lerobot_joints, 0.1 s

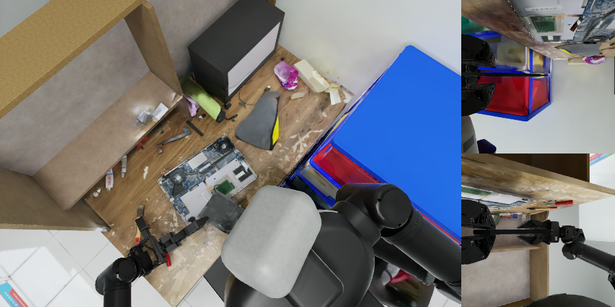R joints 71 -13 1 -121 111 -23 -50, 97 -62 124, 73 68 0, 0 0 100, 6. L joints -16 52 -41 -89 92 63 -52, 246 73 126, -14 -99 0, 0 0 100, 21. Camera 152 40 1092, 22 -19 -96, -66 -75 0
{"right_j1.pos": 70.9, "right_j2.pos": -13.4, "right_j3.pos": 0.6, "right_j4.pos": -120.8, "right_j5.pos": 111.5, "right_j6.pos": -22.7, "right_j7.pos": -50.1, "right_grip.pos": 7, "left_j1.pos": -16.1, "left_j2.pos": 52.1, "left_j3.pos": -41.3, "left_j4.pos": -89.4, "left_j5.pos": 91.7, "left_j6.pos": 62.8, "left_j7.pos": -51.6, "left_grip.pos": 23}

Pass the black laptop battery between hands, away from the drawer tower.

{"right_j1.pos": 70.9, "right_j2.pos": -13.4, "right_j3.pos": 0.6, "right_j4.pos": -120.8, "right_j5.pos": 111.5, "right_j6.pos": -22.7, "right_j7.pos": -50.1, "right_grip.pos": 0, "left_j1.pos": -15.8, "left_j2.pos": 52.0, "left_j3.pos": -41.1, "left_j4.pos": -89.9, "left_j5.pos": 92.2, "left_j6.pos": 62.7, "left_j7.pos": -50.7, "left_grip.pos": 0}
